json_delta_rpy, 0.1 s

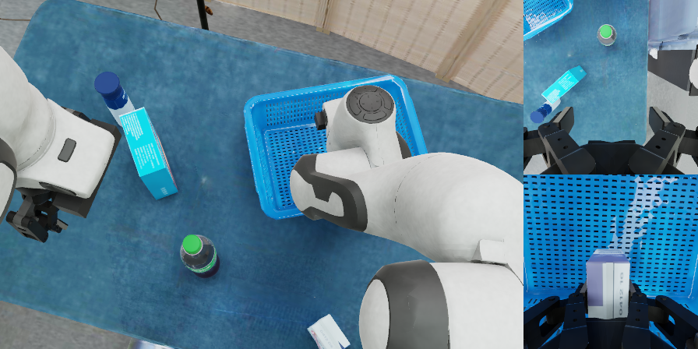R 591 -77 73, 0 0 -100, 50 -87 0, 36. L 332 251 469, 0 2 -100, -100 1 0, 85. Camera 225 -25 1082, 30 9 -95, 30 -96 0

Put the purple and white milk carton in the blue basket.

{"right": {"grip": 0.76}}
